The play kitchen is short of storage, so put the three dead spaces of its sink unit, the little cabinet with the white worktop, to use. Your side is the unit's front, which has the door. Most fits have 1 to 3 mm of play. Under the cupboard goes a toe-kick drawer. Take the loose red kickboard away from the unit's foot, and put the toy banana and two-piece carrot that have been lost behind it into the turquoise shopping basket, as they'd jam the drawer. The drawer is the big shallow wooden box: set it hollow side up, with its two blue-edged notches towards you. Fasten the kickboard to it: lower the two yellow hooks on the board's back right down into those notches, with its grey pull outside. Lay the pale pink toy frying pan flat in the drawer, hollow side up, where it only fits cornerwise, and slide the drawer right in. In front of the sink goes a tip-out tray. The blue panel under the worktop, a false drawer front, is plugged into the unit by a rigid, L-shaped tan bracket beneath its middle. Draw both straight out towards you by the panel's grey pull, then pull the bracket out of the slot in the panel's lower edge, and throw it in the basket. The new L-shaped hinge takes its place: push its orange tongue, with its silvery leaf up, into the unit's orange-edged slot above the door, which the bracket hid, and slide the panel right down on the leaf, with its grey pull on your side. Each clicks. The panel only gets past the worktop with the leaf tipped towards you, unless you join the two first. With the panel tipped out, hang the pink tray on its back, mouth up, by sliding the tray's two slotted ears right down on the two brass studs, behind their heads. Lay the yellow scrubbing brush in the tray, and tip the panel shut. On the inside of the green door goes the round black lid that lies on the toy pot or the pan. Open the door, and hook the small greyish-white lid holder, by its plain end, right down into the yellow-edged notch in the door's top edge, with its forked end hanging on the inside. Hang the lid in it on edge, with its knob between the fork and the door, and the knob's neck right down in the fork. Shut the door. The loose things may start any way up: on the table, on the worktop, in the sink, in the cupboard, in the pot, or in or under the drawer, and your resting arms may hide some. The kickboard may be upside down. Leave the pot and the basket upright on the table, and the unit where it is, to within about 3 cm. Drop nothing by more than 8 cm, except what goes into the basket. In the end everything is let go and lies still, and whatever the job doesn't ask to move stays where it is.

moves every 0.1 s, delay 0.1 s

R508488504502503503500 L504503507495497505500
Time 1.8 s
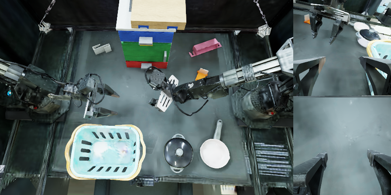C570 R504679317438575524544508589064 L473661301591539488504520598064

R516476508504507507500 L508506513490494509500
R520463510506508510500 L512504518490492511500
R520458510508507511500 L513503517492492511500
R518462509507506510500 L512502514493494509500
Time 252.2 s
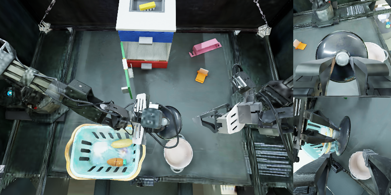C570 R536627281430567525570559540048 L515645281581559500510486599024

R476481515500502505500 L487491510504500492490
R477481515500502505492 L486491511504500493490
R474477516500501506492 L484490514503499491490
R468473521500502507495 L481487517502499489490
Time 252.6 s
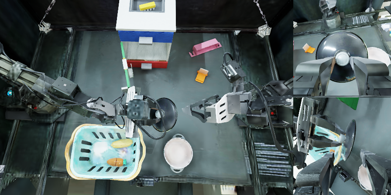C570 R527621287427563526568562539040 L510639286587548504504485599024

R477480516499502505500 L486493512503500493490
R478481515499502505493 L485491517504498492490
R476478516500502505493 L482487524504496489490
R475478517500502505500 L481485526504495487490
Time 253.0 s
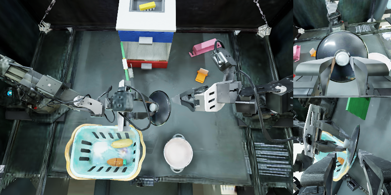C570 R519616292425559528565565538033 L505634291593537505500486599024

R477479517500502505495 L481485526505495487490
R480481514499501505495 L482487524505496489490
R484483512499501504500 L484490522504496491490
R486484510500501504500 L487492519504496492490
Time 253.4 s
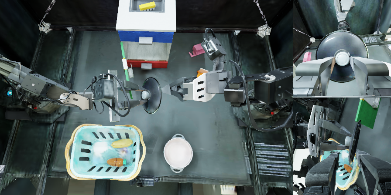C570 R512611297423556529563567538027 L499626299597521510493486599024

R491487507500501503500 L493499512504497496490
R495492504 L494501509503498497490
R498493504 L494502510502498497490
R498494503 L494501511503498497490
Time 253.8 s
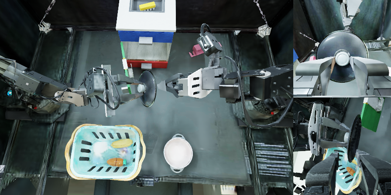C570 R509609298422555530563568538027 L497623303598514513489486598024

R498495503 L494502510503498497490
R498496503 L495502508502498497490
R499496504 L495503508502498498490
R499497504500501500500 L495502509503498498490
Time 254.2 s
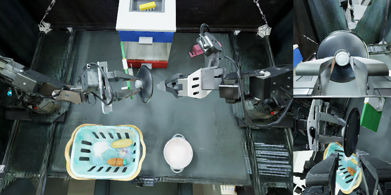C570 R509609298422555530562568538027 L495621305599509514487486598024

R499497504 L496504507503498499490
R499496504 L498506505
R499494504 L499508503
R499493503 L499508502
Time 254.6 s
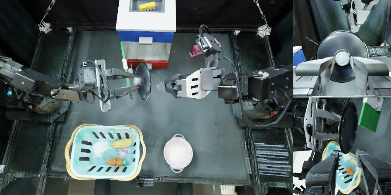C570 R509610298423556530563567538027 L494619307599506515486486598024

R499494503 L500508502
R499494503 L500508502
R499493503 L500508502
R499493503 L500508502
R499493503 L500508502
R499494503 L500508502
R499496502 L500506502
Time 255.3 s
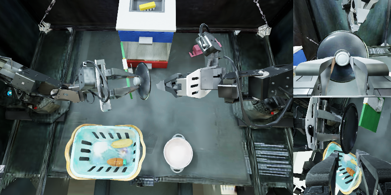C570 R509609299423555530563568537027 L494620307599506516485485598024

R500497501 L501506501
R500498500 L501504501
L501504500
L500504500
L500503500
L500502500
L500502500
L500502500
L500502500
L500502500
L500502500
L500502500
hold
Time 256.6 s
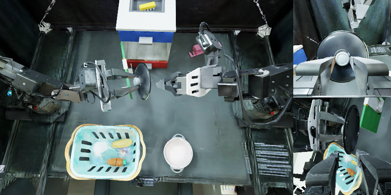C570 R508609299422555531563568537027 L494621307598507516485484598024

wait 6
R493503503501498498500
R486505505502496496500
R487505505501497497500
R487508504
R488509502500499498500
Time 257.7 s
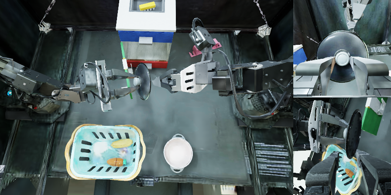C570 R506609301423557529563566540027 L494621307598507516485484598024

R488509501
R491507501
R492507500
R492507501
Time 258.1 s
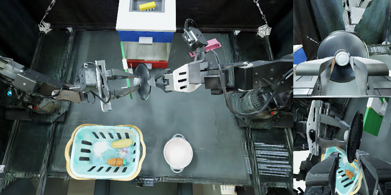C570 R503611302423557528564565541027 L494621307598507516485484598024

R492508502
R491508502
R492507501
R494506501
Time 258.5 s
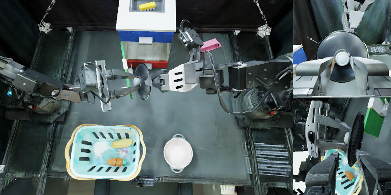C570 R501612303423557528564565541027 L494621307598507516485484598024

R496505500
R497504499
R498503499
R498503499
R498503499
R498503499
R498503499
R498503499
R498503499
R498503499
R498503499
R498503499
R498503499
R498503499
R498503499
R499503499
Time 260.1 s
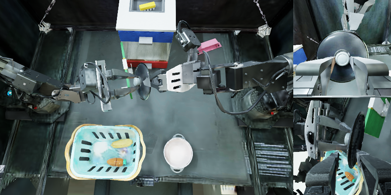C570 R500613303423558528564565541027 L494621307598507516485484598024

R499502499
R499502499
R499502499
R499502499
R499502499
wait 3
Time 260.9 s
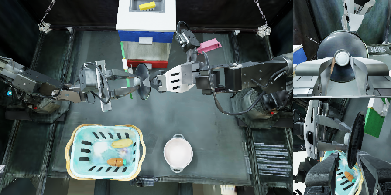C570 R500614303424558528564565541027 L494621307598507516485484598024

R500500500500500500474
R500500500500500500474
R500500500500500500487
hold
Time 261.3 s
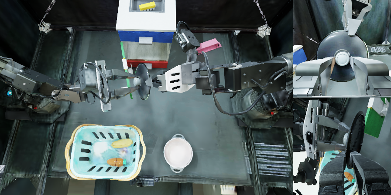C570 R500614303424558528564565541005 L494621307598507516485484598024

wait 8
L501500500500500500519
L501500500500500500519
L500500500500500500515
hold
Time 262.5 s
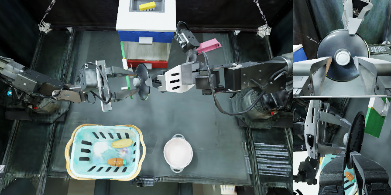C570 R499614303423558528564565541005 L494621307598507517485484598041

hold
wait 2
L492499498
L485499497
L482497495
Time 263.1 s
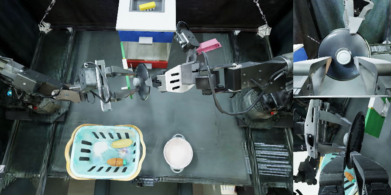C570 R499614303423558528564565541005 L493622308598508517484484597041

L485497494
L488497495
L489499495
L490498495
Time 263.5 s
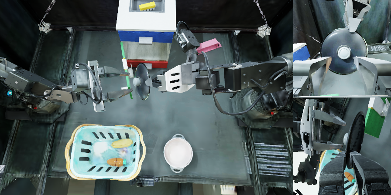C570 R499614303424558528564565541005 L488621307598507517484484597041

L490499495
L490499495
L491499496
L493498496
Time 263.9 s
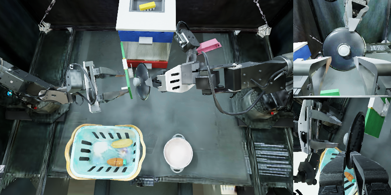C570 R499614303424558528564565541005 L485621307598507517484484597041

L496500496
L498500497
L499500497
L499500497
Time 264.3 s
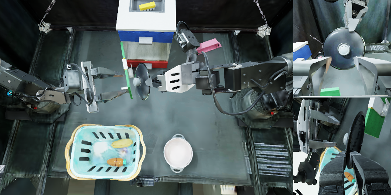C570 R499614303424558528564565541005 L484621306598507517484484597041

L499499497
L499499497
L499500497
L499501497
L499500497
L499500497
L499500497
L499500497
L499500497
L499500497
L499499497
L500500498
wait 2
R497509510501500497496
R495519521502501493496
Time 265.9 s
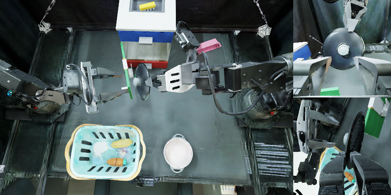C570 R499614303424558528564564541005 L484621306598507517484484597041

R493526531502502491496
R492528533501503491496
R493521527500502493496
R493520526501502493496
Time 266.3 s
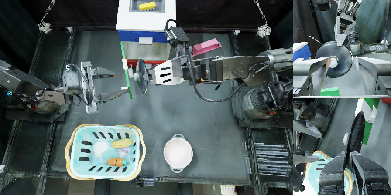C570 R498623313431565531572556542005 L484621306598507517485484597041

R493522528501502492496
R493523529501502492496
R494521528501503492496
R495518526501502493496
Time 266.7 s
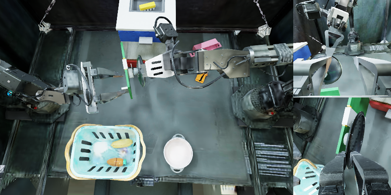C570 R495631322439572534578547541005 L484621306598507517485484597041

R495515521501502494496
R497511516500502496496
R497508512500501497496
R498507509
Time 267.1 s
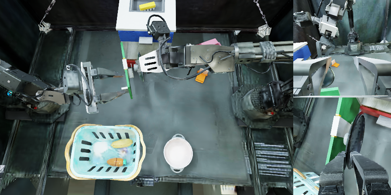C570 R494637329445576536582541540005 L484621306598507517485484597041

R498506509500501498496
R498504508
R498504507500501498496
R498504507
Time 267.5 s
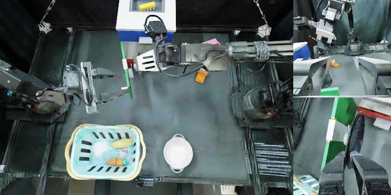C570 R493640332448577536584538539005 L484621306598507517485484597041

R499504508501500498496
R499502506
R500500504
R500498502
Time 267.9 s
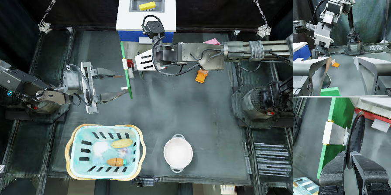C570 R493642333450578537584536540005 L484621306598507517485484597041

R500497502
R500497502
R500497502
R500497502
R500497501
R500498501
R500498500
R499497500
R499497500
R500498500
R500498500
R500498500
R500498500
R500498500
R500498500
R500498500
R500498500
R500498500
R500498500
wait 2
R497498499
R493498499
R491498498
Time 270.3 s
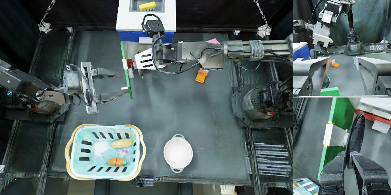C570 R492641334449578537584537540005 L484621306598507517485484597041

R491503497
R493504497
R492504497
R492504496
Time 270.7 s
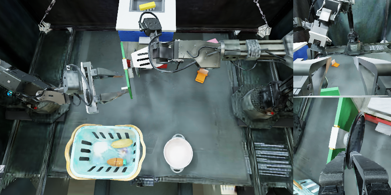C570 R490640335449577537584537539005 L484621306598507517485484597041

R493505495
R495504495
R497505495
R498505494
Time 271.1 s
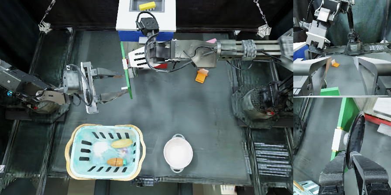C570 R488640335449577537584537539005 L484621306598507517485484597041

R499505494
R499505494
R499505494
R499505494
R499504495
R499504496
R499504496
R499503496
R499503496
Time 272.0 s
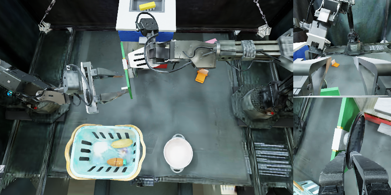C570 R488640335449578537584537539005 L484621306598507517485484597041

R499502497
R500501497
hold
hold
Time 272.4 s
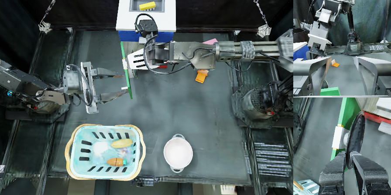C570 R488641334449578537584536539005 L484621306598507517485484597041

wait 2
R500503500
R500506500
R501507500
R502511500
R502513500
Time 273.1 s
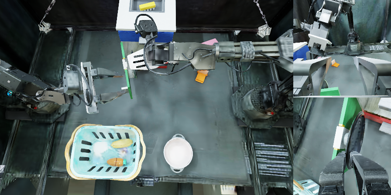C570 R487641333448577537584537540005 L484621306598507517485484597041

R502512499
R502513499
R503513499
R503512500
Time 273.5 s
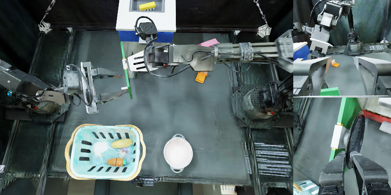C570 R487643333448577537584537540005 L484621306598507517485484597041

R502510500
R502510500
R502511500
R503511500
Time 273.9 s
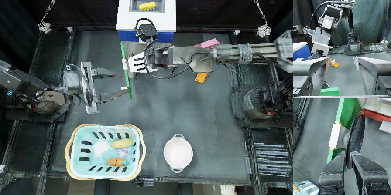C570 R487645333448577537584537540005 L484621306598507517485484597041

R503511500
R502511500
R502511500
R502511500
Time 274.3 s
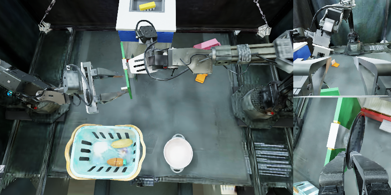C570 R487647333448577537584537540005 L484621306598507517485484597041

R503511500
R503510500
R503511500
R502511500
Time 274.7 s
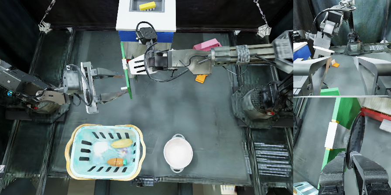C570 R487648333448577537584537540005 L484621306598507517485484597041

R503511500
R503511500
R503509500
R503507500
